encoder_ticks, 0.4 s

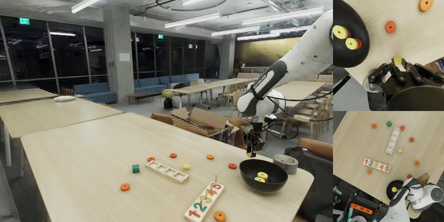R joints -17 18 -15 -121 6 139 87, 489 -308 47, -1 0 -100, 84 -54 -1, 30. Camera 198 563 485, 68 -68 -26, -71 -70 -2
1855,2255,1874,675,2120,3625,3033,30

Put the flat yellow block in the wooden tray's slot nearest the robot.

1889,2226,1880,667,2100,3613,3059,17
